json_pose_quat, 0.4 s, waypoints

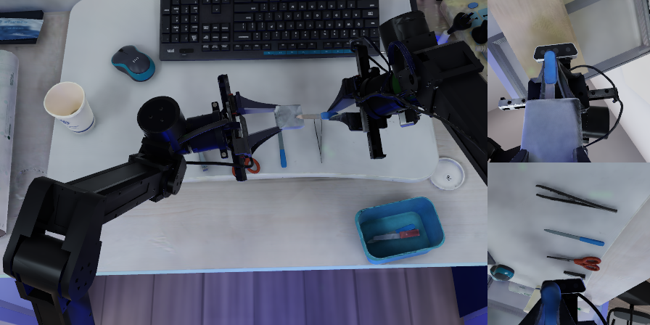R 413 -91 119, 19 57 -80, -96 -8 -28, 11. L 399 -3 141, 14 -99 5, 94 15 32, 29. Camera 2 1 864, 41 7 -91, -1 -100 -8
{"right": {"position": [0.413, -0.091, 0.119], "rotation": [0.293, -0.725, 0.612, 0.116], "gripper": 0.011}, "left": {"position": [0.399, -0.003, 0.141], "rotation": [0.617, 0.529, 0.441, -0.381], "gripper": 0.029}}

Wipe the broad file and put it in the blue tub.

{"right": {"position": [0.413, -0.087, 0.127], "rotation": [0.305, -0.724, 0.606, 0.121], "gripper": 0.000}, "left": {"position": [0.399, -0.003, 0.142], "rotation": [0.618, 0.529, 0.441, -0.380], "gripper": 0.000}}
